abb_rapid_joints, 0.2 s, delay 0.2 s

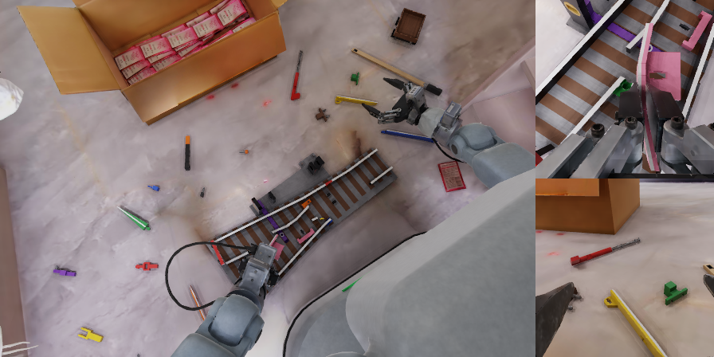R joints -82 72 38 65 16 27 -31, 414 -323 101, 92 28 -27, 29 -96 -1, 101. L joints 57 -21 45 -112 -37 16 -9, 203 167 103, 29 -42 -86, -82 -58 0, 6. Camera 151 199 1089, 21 -14 -97, -55 -84 0
T_ROB_R: MoveAbsJ [-81.6,72.3,38.4,65.2,15.6,26.9,-31.2], vmax, fine, tool0;
T_ROB_R: g_MoveTo 101.4;
T_ROB_L: MoveAbsJ [56.9,-20.9,45.4,-111.9,-36.6,15.6,-9.2], vmax, fine, tool0;
T_ROB_L: g_MoveTo 5.9;

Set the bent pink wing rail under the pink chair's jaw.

T_ROB_L: MoveAbsJ [51.9,-28.9,45.9,-107.6,-27.4,21.7,1.1], vmax, fine, tool0;
T_ROB_L: g_MoveTo 0.0;
